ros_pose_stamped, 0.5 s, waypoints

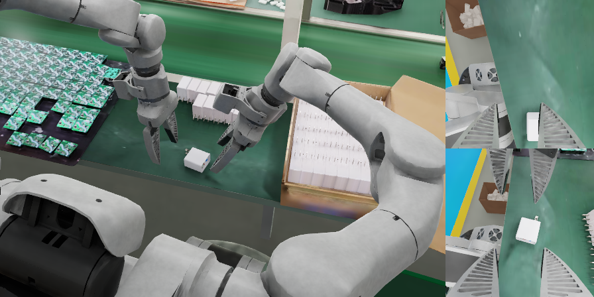R 511 62 72, -9 46 -88, 98 19 0, 79. L 484 197 67, -3 -9 -100, 100 -9 -2, 71. Camera -192 -234 949, 62 25 -75, 38 -93 0
right_pose: {position: {x: 0.5114, y: 0.0620, z: 0.0718}, orientation: {x: -0.619, y: -0.748, z: -0.152, w: 0.187}}
right_gripper: {position: 0.0787}
left_pose: {position: {x: 0.4842, y: 0.1968, z: 0.0667}, orientation: {x: 0.736, y: 0.675, z: -0.040, w: 0.023}}
left_gripper: {position: 0.0715}

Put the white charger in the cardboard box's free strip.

right_pose: {position: {x: 0.5133, y: 0.0677, z: 0.0745}, orientation: {x: -0.555, y: -0.808, z: -0.113, w: 0.164}}
right_gripper: {position: 0.0797}
left_pose: {position: {x: 0.4570, y: 0.2526, z: 0.0844}, orientation: {x: 0.738, y: 0.673, z: -0.035, w: 0.032}}
left_gripper: {position: 0.0724}
